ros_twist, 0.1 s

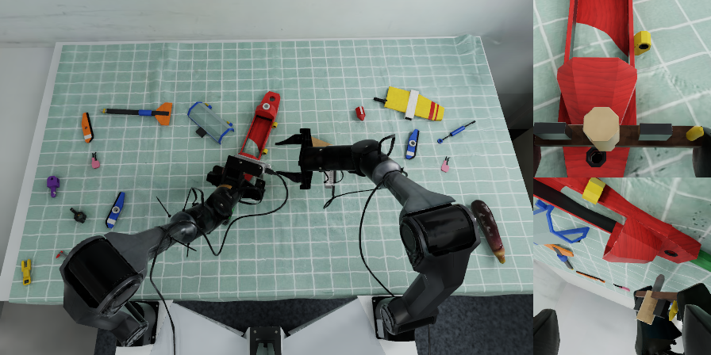R 369 -45 108, 26 79 -56, -91 1 -41, 65. L 342 48 67, 64 -26 -72, -36 -93 2, 81. Camera 6 0 928, 36 -1 -93, -2 -100 0

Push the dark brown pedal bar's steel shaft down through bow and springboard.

right_twist: {linear: {x: 0.000, y: 0.000, z: 0.000}, angular: {x: 0.00, y: 0.00, z: 0.00}}
right_gripper: {position: 0.065}
left_twist: {linear: {x: -0.004, y: 0.001, z: -0.014}, angular: {x: 0.00, y: 0.00, z: 0.00}}
left_gripper: {position: 0.069}
